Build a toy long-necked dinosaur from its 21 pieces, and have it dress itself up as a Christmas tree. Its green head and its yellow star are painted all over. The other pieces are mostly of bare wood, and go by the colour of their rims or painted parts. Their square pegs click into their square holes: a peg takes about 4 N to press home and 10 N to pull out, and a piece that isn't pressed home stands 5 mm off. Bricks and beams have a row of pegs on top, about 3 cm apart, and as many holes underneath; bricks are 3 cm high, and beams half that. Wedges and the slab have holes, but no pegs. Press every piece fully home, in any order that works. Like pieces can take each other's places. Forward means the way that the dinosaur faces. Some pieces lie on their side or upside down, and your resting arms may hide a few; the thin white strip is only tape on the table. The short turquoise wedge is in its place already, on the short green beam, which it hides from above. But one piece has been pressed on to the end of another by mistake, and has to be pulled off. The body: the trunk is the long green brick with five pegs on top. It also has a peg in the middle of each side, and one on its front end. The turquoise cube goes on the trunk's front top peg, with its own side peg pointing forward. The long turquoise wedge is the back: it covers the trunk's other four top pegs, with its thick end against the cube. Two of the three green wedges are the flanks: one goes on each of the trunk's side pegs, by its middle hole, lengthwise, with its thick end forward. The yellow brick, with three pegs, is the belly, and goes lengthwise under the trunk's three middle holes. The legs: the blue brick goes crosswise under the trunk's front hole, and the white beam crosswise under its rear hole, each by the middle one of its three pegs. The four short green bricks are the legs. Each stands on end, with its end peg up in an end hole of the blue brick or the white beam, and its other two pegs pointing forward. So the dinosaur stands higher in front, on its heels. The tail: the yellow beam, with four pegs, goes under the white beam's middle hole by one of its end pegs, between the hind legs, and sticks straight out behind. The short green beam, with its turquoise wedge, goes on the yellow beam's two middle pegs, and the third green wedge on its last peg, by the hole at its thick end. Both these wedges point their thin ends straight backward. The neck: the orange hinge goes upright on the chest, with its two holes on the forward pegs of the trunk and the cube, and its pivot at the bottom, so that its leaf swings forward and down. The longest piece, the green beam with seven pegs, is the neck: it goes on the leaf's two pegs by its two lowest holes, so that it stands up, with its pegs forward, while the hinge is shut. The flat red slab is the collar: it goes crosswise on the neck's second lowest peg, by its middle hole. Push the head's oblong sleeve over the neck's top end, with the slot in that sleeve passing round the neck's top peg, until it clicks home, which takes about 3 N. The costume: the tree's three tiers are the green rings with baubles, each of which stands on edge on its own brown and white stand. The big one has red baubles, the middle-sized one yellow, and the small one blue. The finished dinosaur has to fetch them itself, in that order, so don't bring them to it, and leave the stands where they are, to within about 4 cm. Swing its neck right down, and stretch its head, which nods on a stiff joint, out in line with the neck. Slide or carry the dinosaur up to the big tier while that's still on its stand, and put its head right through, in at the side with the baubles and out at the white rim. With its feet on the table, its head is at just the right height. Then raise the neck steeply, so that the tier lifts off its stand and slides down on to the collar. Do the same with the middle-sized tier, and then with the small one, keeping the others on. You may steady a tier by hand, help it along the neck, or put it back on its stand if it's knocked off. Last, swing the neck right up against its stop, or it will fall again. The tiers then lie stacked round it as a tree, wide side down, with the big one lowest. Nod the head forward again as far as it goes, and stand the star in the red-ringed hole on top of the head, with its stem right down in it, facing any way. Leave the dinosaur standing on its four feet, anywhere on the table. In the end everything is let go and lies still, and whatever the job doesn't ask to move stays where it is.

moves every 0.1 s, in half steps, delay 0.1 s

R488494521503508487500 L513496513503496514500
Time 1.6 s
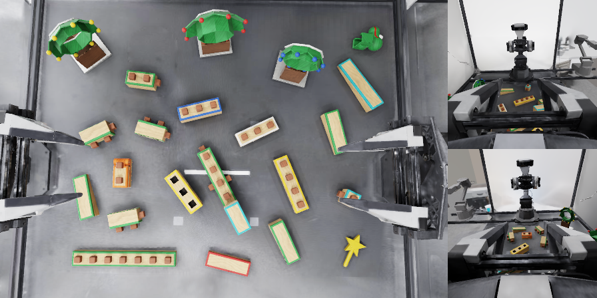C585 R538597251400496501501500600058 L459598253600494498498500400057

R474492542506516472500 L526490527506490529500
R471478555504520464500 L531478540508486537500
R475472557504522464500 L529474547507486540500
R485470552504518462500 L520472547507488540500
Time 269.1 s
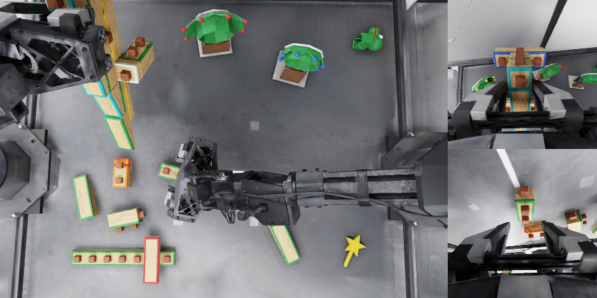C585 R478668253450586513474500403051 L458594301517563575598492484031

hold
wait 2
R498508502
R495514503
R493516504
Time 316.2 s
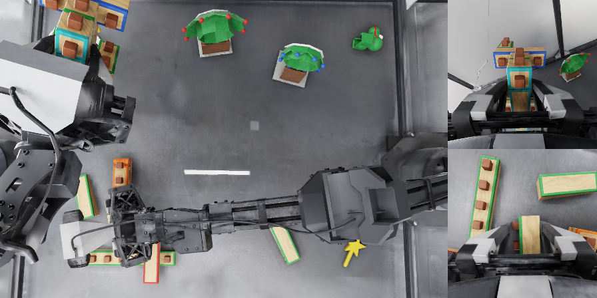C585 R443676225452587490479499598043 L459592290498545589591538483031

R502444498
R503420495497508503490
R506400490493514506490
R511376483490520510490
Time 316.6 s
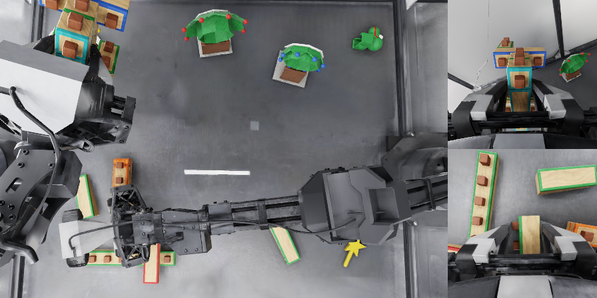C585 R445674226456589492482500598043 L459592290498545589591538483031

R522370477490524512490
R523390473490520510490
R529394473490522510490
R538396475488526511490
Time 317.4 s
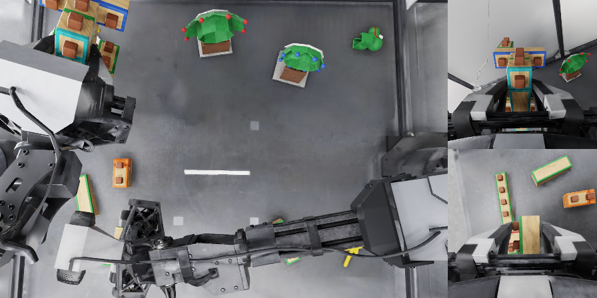C585 R456648222450586496517514598043 L459592290498545589591538483031

R547416482487522513490
R554418484485526514490
R548424487487522513490
R553422488487522513490
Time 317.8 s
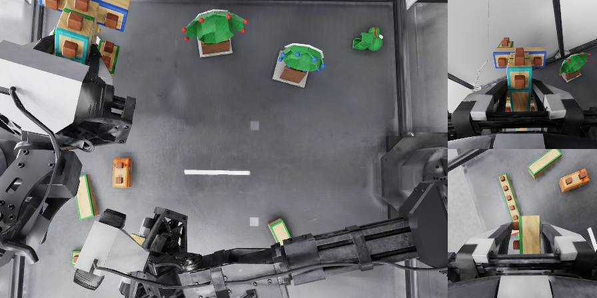C585 R463640220446584498530521593043 L459592290498545589591538483031

R561430491483524514490
R556434492485520514490
R560438493485520514490
R568444493482522512490
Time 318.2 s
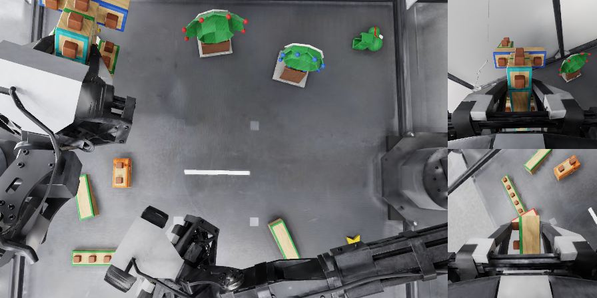C585 R474631219442581499544532584043 L459592290498545589591538483031

R560446495484518512490
R563452498482520512490
R569458505478524513490
R552464503484518512490
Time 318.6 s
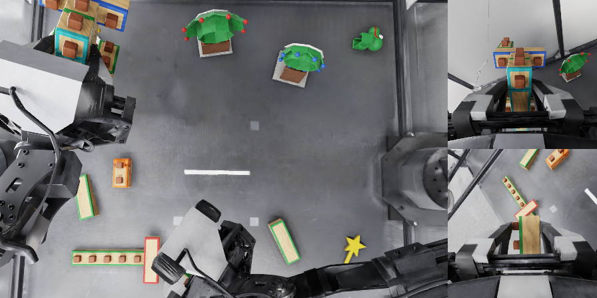C585 R485624220438578499555544571043 L459592290498545589591538483031

R547470510482518510490
R553478519475522509490
R552480534472526510490
R544484544469528509490
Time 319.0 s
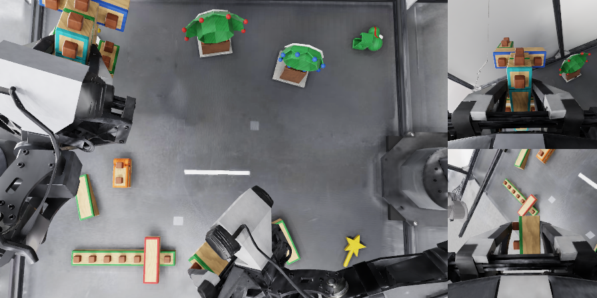C585 R493621222434575498561555558043 L459592290498545589591538483031

R529492557469530507490
R520498565469532507490
R508500574469532507490
R499500578469532507490
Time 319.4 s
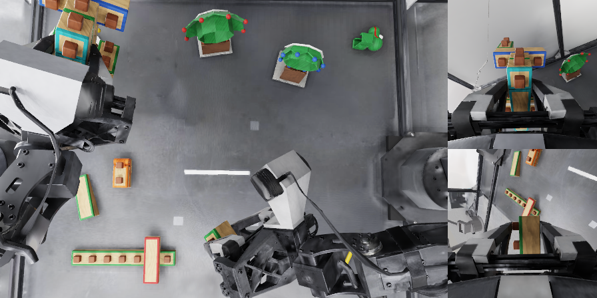C585 R499620233430572497568567530043 L459592290498545589591538483031

R490498584471532506490 L513500483498494490490
R486498585473532508490 L526500468495488479490
R489498564481524506490 L527502465493490479490
R493498563481522508490 L532502460493492479490
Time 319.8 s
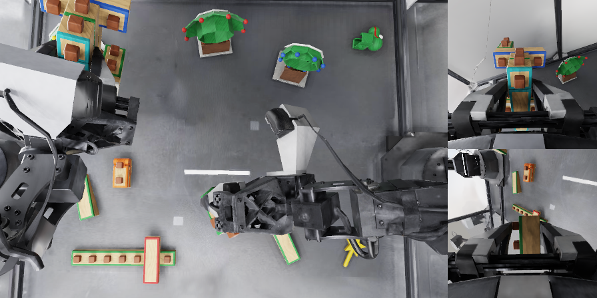C585 R497620248428569499569572506043 L462592287498546589595529487031

R492494567479524509490 L535502455491488475490
R494494565483522508490 L531502463491490479490
R497494570486522509490 L530504459491490479490
R498494574484524512490 L532502458492488475490
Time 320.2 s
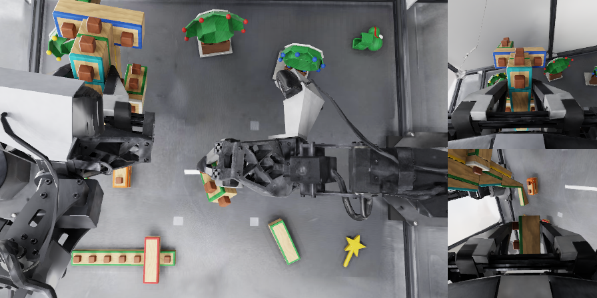C585 R496620259425566502565575487043 L467592282498550586599515493031

R498494566486520509490 L528502461493490479490
R501492571488522511490 L530502459493490479490
R504492575486524511490 L531502456491488475490
R505492569488524511490 L528502461491490477490
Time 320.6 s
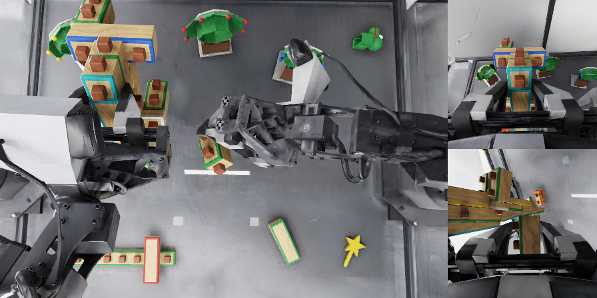C585 R496619271422562507558576471043 L472592275499553584600501501031

R506490574488526511490 L530502459491492477490
R508490576487526513490 L532502458493490477490
R508492574488524513490 L530502459491490479490
R507488580488526513490 L528500459491490477490
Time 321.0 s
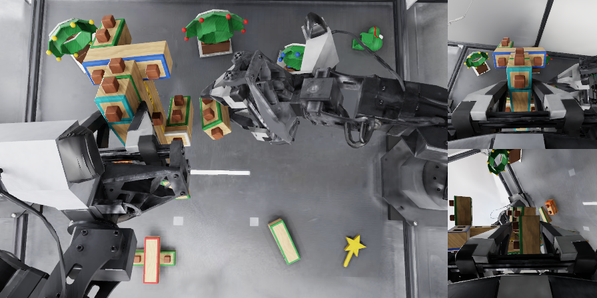C585 R498617284419557515546577456043 L477592269501557582599487508031

R505486581490526512490 L529500457491488475490
R503488577490524510490 L527500457492490475490
R478476568492522510490 L518502469495496485490
R454472561494518510490 L508500482496500493490
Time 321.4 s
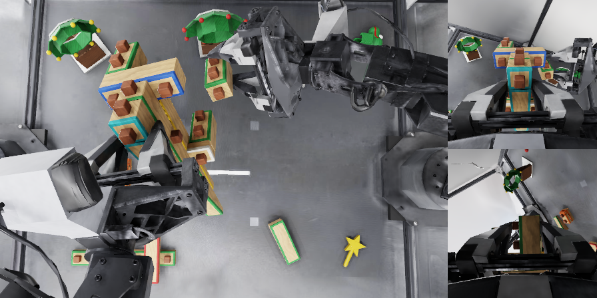C585 R499615297419553523534576445043 L481592264503559581596475514031

R443468549497512507490 L502498491
R462480533499506504490 L503500493
R468478513 L503502493
R467476501 L503500493
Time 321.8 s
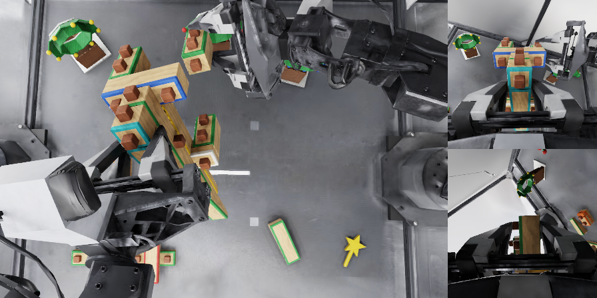C585 R492610303418551526529576441043 L481592264504559580596474514031

R466476493 L501500496
R471480488 L501500496
R482484483
R488486484
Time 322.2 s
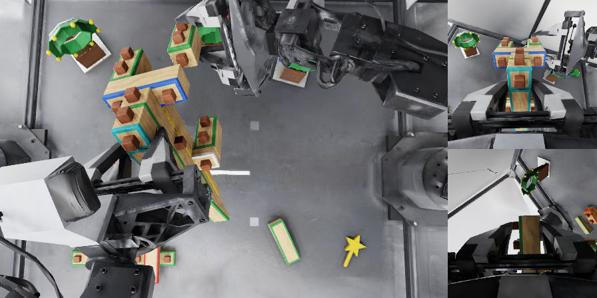C585 R488607302419551527528576441043 L482592263504560580595474515031

R490486484
R492484483
R492480483
R494478483
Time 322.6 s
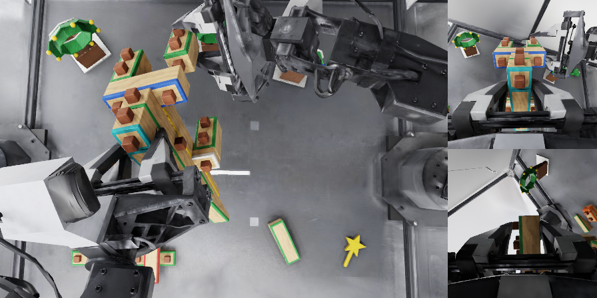C585 R488607299419552527529575441043 L482592263504560580595474515031

R495480485
R495480489
R496480493
R499478494
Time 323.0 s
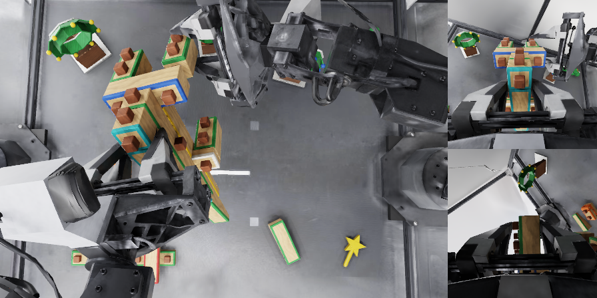C585 R487607298419553526530575441043 L482592263504560580595474515031

R497480497
R497478497
R497478495
R497480497
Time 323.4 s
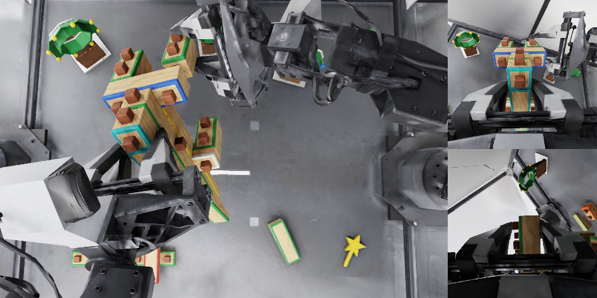C585 R487605298419552527529575441043 L482592263504560580595474515031

R500490498
R500496500
hold
hold
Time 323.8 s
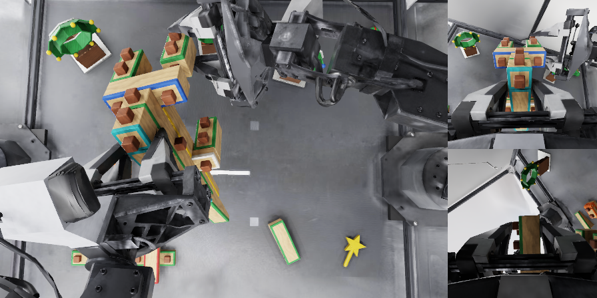C585 R487604298418551527529576442043 L482592263504560580595474515031

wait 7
R500500498
R499500496
R498496492
R500496492
R501494496
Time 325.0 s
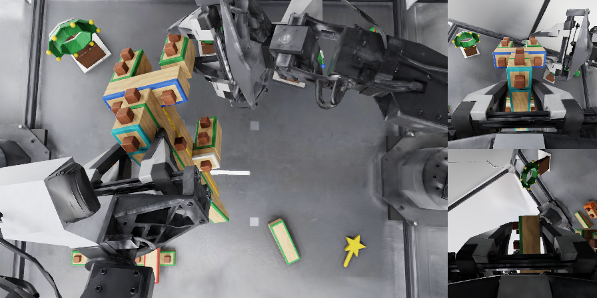C585 R487604297418551526529576442043 L482592263504560580595474515031

R500496498
hold
hold
R500496500
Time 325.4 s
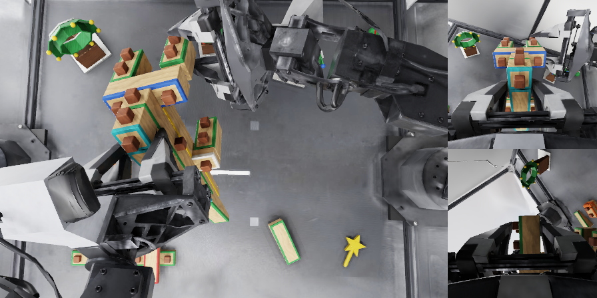C585 R487603296418551526529576442043 L482592263504560580595474515031

hold
hold
hold
hold
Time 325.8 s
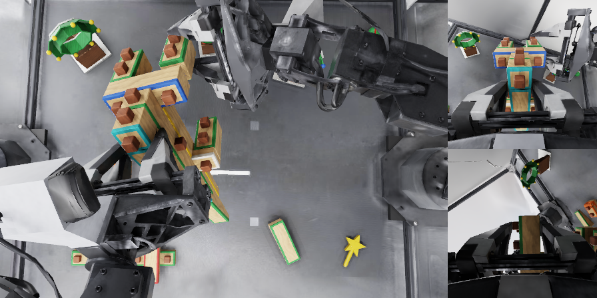C585 R487603296418551527529576442043 L482592263504560580595474515031

hold
R500496498
R499496496502500500490 L500502500
R500494498
L500502500
R500500500 L498500498498500502490
L496500499498498502490
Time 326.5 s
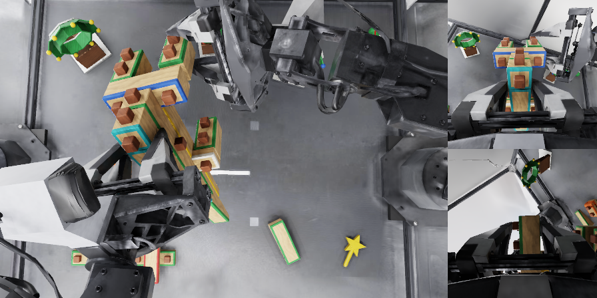C585 R487602296418551527529577443043 L482592263504560580595474515031

R502502498500500498490 L496500501
R501506496497500497490 L498498502502498500490
R501504494 L501498504
R499500494498498500490 L505498505502500500490
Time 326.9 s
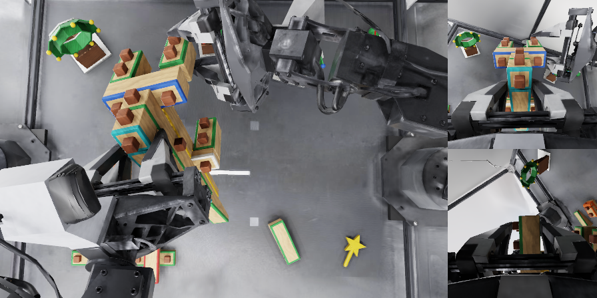C585 R487603296419552527530576442043 L481592263504560580596474515031

R497498495 L505500505
R495494497503498503490 L505500505500502498490
R497496497 L501500506500500500490
R497496497 L497500507498498500490
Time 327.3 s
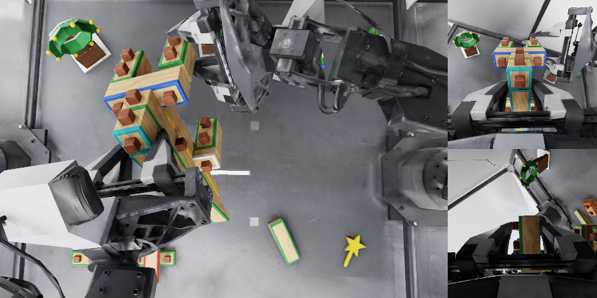C585 R487602296418551527529576443043 L482592263504560580595474515031

R495496489 L497500507
R497494484 L497502507
R496490482498498502490 L499502506
R496492482 L498500509
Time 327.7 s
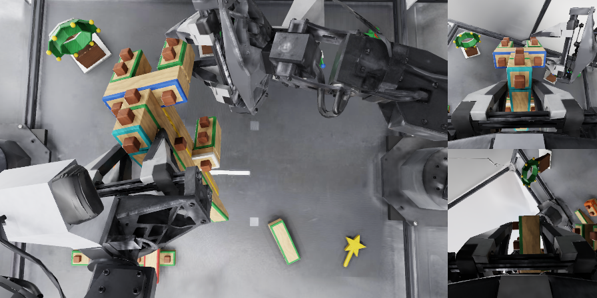C585 R487602295418551527529577443043 L482592263503560580596475515031

R495490479 L498502509500498500490
R492484475499496504490 L498502511
R492480471499494504490 L497502513498496502490
R491478467499494504490 L497502513
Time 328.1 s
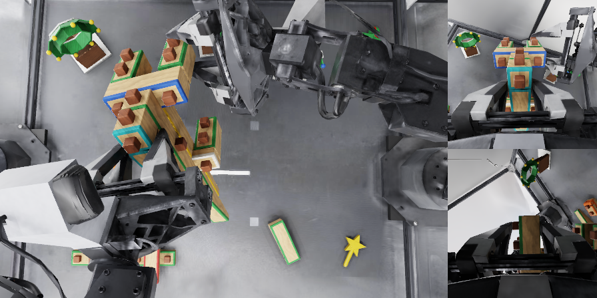C585 R487602294419552527529576442043 L482592263503560580596475515031

R490476463499492506490 L497504515
R490478465499492506490 L497504515
R490474465499494506490 L498504517
R490472461498492509490 L496506519500494502490
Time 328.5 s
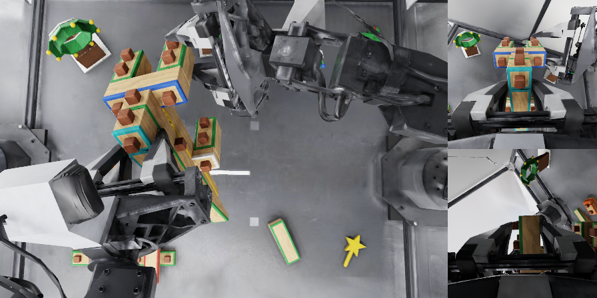C585 R487601294419552527530576443043 L482592263503560580596475515031

R486470456498492509490 L497506523500494502490
R488472455498492509490 L497508523501492504490
R485466450498490511490 L495506526498492502490
R484464444496488511490 L496508529499492504490
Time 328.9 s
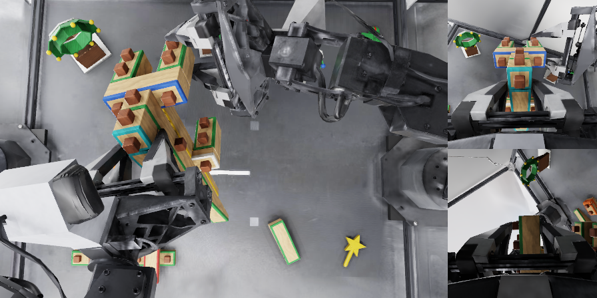C585 R487601294419552527530577443043 L482592263503560580596475515031

R483462442497488513490 L496510529501490504490
R500500500500500500490 L500500500500500500490
L500500500
R497496495 L501502504
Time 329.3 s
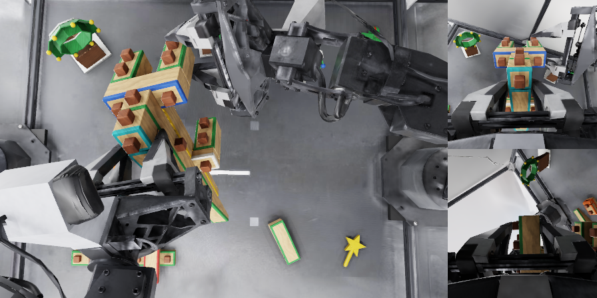C585 R487601294419552527530577443043 L482592263503560580596475515031

R497496495 L501502504
R498498498
R499500504 L500500500
hold
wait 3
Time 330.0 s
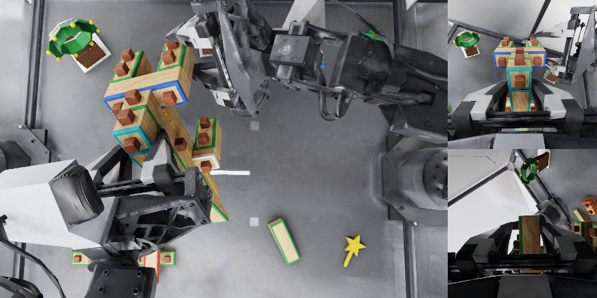C585 R487601294418552526530576443043 L482592263503560580596475515031

R498502500500500500516
R498502502500502500516
R498502502500502500513
hold
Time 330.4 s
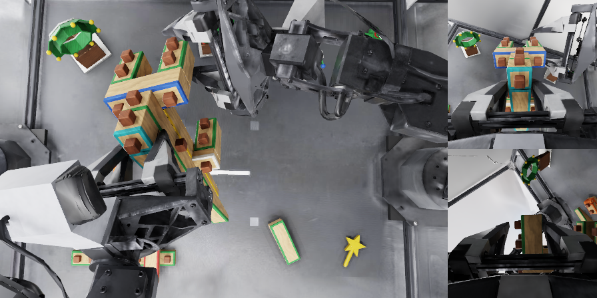C585 R487601294418551526529577443056 L482592262503560580596475515031

R502504500 L499496504
R502504498
R500506498
R500506498
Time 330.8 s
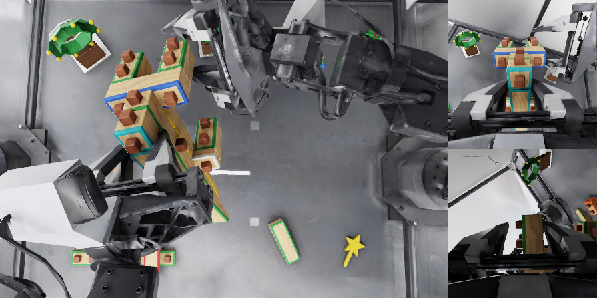C585 R487601294418551527529577443056 L482592263503560580596475515031

R500504498
R523490491
R543476482
R559462479
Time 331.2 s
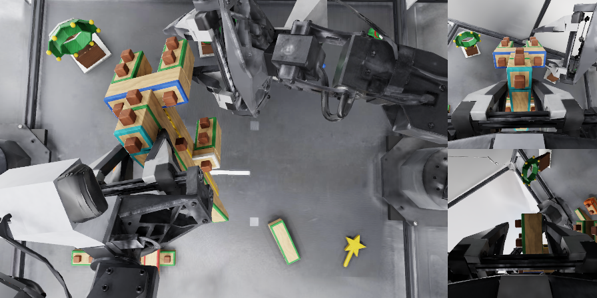C585 R489599293418551527529577443056 L482592263503560580596475515031

R561458480
R561456480 L509520512491506504490
R559454481 L516542527479508507490
R551458483 L515550532477510509490
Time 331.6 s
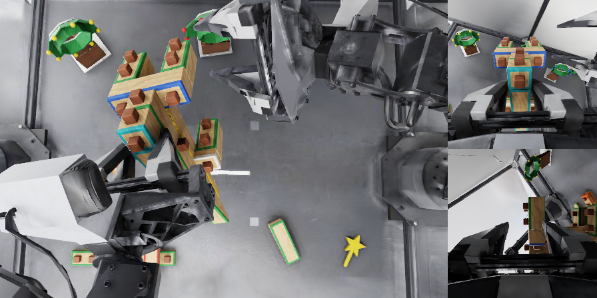C585 R498590290418550527528577443056 L483594264504563578596476514031

R549458481 L512552534475510509490
R550452483 L509552533475510509490
R552440485 L511552530473510510490
R550436485 L511552530473510510490
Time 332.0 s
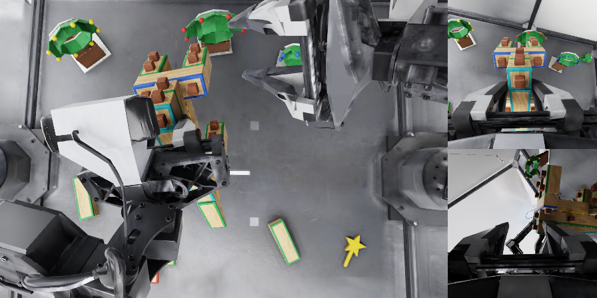C585 R509580286418551527529576442056 L487604270504574567598485512031

R550438483 L512554528474512512490
R550438483 L512558528474512512490
R530462489 L516568527472512514490
R512486497 L519582531468512515490
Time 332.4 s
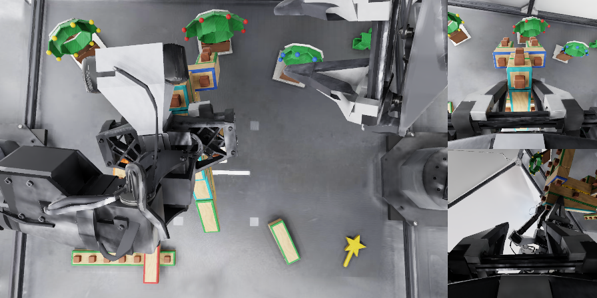C585 R517569284418550527528577443056 L490612276504584555599491507031

R498504500 L515574523472510514490
R496506501 L513578524474508512490
R494506501 L513580522473510510490
R494506501 L509564512481508506490
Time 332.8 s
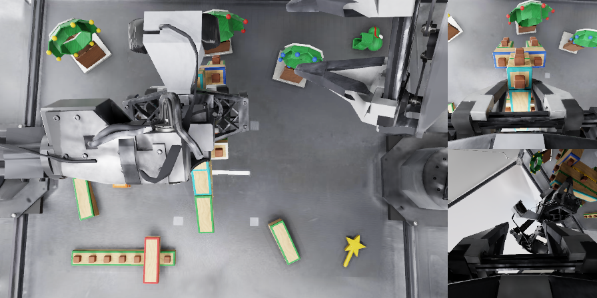C585 R518568283418551527529577443056 L493624282501591541600498501031

R494504501 L504564507484504503490
R495506503 L502572502486504503490
R497506503 L501584496489504505490
R496506501 L497584495493502504490
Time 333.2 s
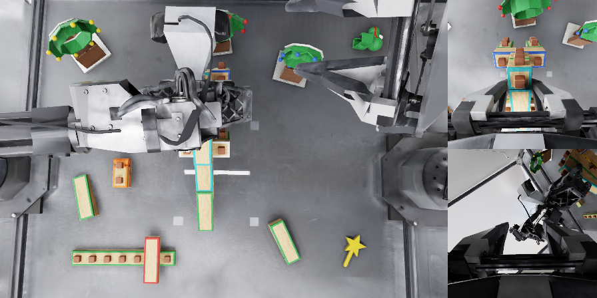C585 R517568283418551526529577443056 L494634284501593536600499499031

R498506502 L494560493
L495544495492500502490
L494538499488498503490
L494538510482498504490
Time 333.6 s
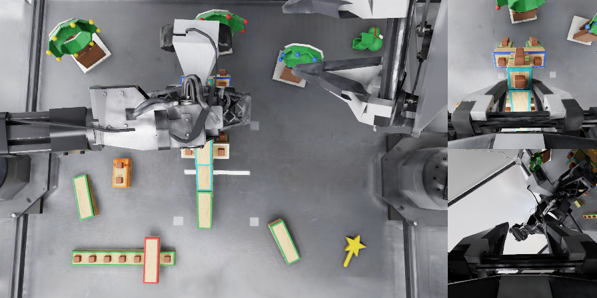C585 R517569283418551526530577443056 L495641285502594534600499499031

L493538514478500503490
L494528510484500501490
L495524507484500501490
L496522501482500502490
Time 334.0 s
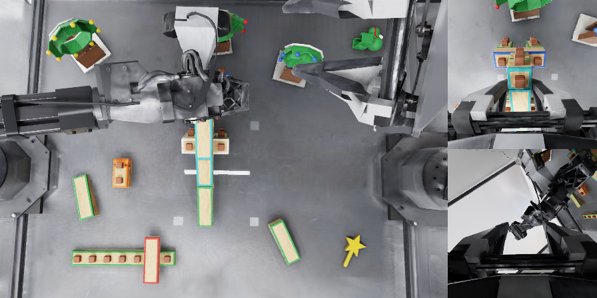C585 R517569283418551526530577443056 L494645289501597526600500499031

L498522500482500502490
L500514500486500501490
L502516500488500501490
L500516502486500501490
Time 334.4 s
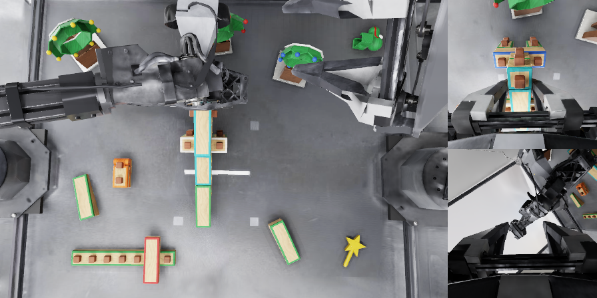C585 R517569283418551526530577443056 L494647290500598520600500499031

L500518502486500501490
L501518504484498501490
L502516500488500501490
L501512496492500500490
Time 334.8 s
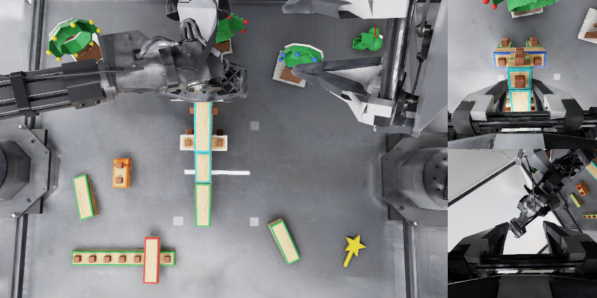C585 R517569283418551526530577443056 L494648292500599514600500499031

L500510492
L500508492
L500508492
L500508492
L500508490
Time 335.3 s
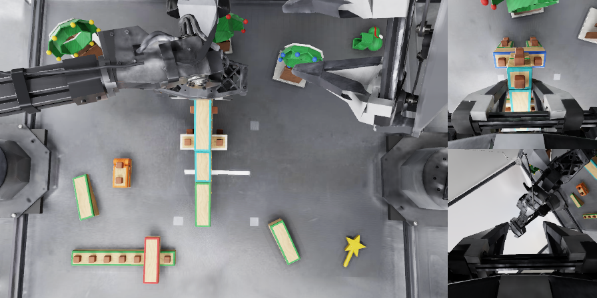C585 R517569283418551526530577443056 L494648292500599513600500499031

L500508490
L500506492
L499506494
L499504494
L501504494
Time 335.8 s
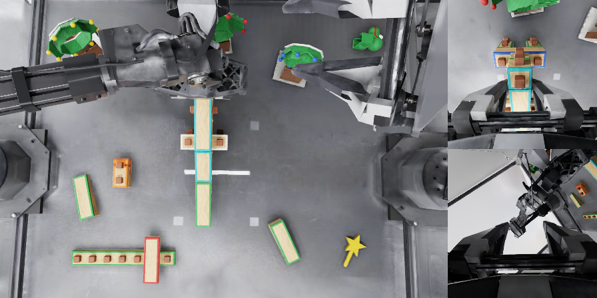C585 R517569283418551526530577443056 L494649292500599512600500499031

L501504494
L501504494
L499504496
L499504494
L499504494
L501502494
L499502494
L499502496
L499502496500500502522
L499502496500500502522
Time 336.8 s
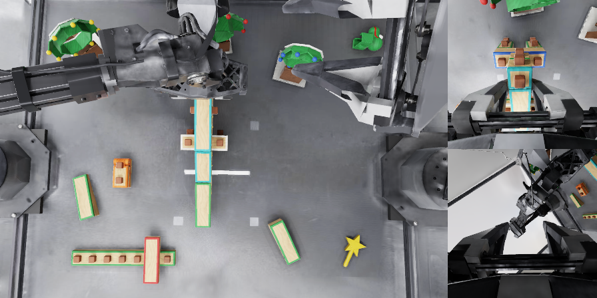C585 R517569284418551526530577443056 L494649292501599512600499499033

L499502496500500502519
L497498507
L497496513
L499496513
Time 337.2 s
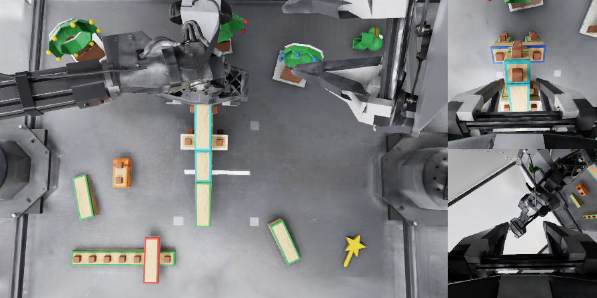C585 R517569284418551526530577443056 L494650290500599511600500498052

L500496510
L500498508
L500498508
L501470504
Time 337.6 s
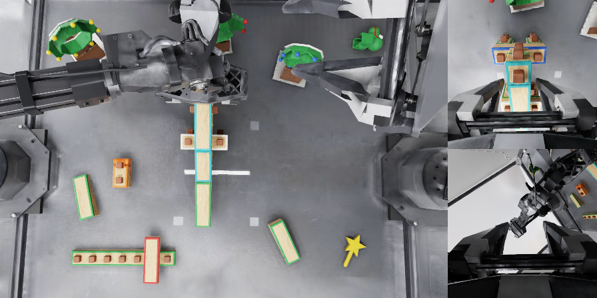C585 R517569284418551526530577443056 L494650291500599512600501498052

L502442498
L505420495
L507410494
L505400493503502493500
